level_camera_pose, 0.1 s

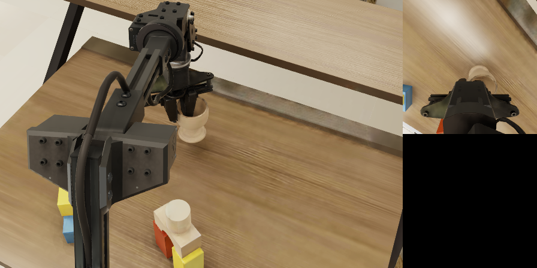R -32 512 476, 0 100 -3, 95 1 33, 10. Camera 604, 0 76 65, 100 0 0
R492628369500600497595501533010

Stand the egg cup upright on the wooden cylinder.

R492614358502600502595498533000
